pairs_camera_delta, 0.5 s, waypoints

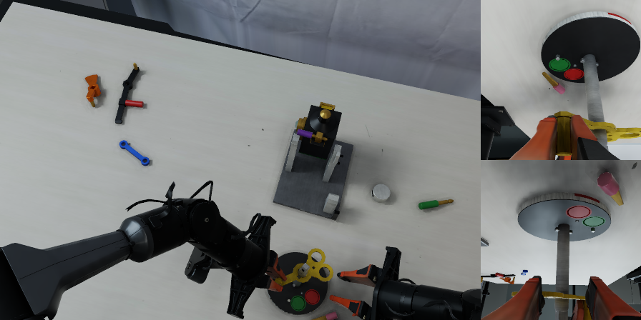R 174 218 778, -71 2 70, -37 84 -39, 35. L 59 203 771, 58 53 62, 34 -85 41, 11. Camera 895, 0 -42 -91

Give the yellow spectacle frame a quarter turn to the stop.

R: position x=+0 y=+0 z=+0 grip=+1 | L: position x=+0 y=+7 z=+15 rotation rx=+0.1 ry=-0.2 rz=+0.4 grip=-11
